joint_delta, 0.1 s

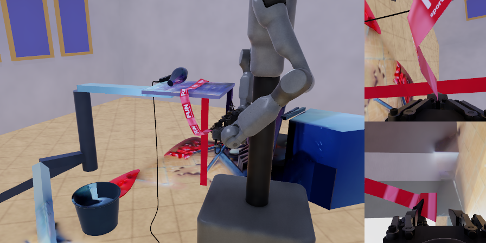R joints -41 53 -79 65 131 11 -61, 228 19 -230, 40 91 -9, -1 -9 -100, 51. L joints 85 -66 -19 -72 -60 27 50, 257 85 -218, 53 -82 -21, -1 -26 97, 2. Camera -26 1502 277, 28 -91 -30, -96 -29 -1

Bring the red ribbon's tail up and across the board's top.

R505521504495503502516498 L500498499500501500500498
